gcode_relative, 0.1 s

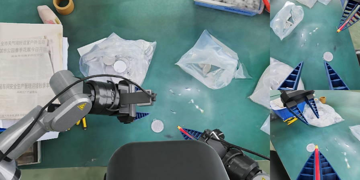R 195 -147 103, 57 63 -53, 73 -69 -4, 7. L 285 -31 107, 1 -71 -71, -100 -1 -1, 51. Camera 129 7 1117, 20 -1 -98, -4 -100 0

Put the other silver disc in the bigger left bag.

T1 G91 G1 X0.0 Y0.0 Z0.0 A0.0 B0.0 C0.0 S0.0
T2 G91 G1 X-8.0 Y-4.3 Z-9.5 A0.0 B0.0 C-1.5 S50.3
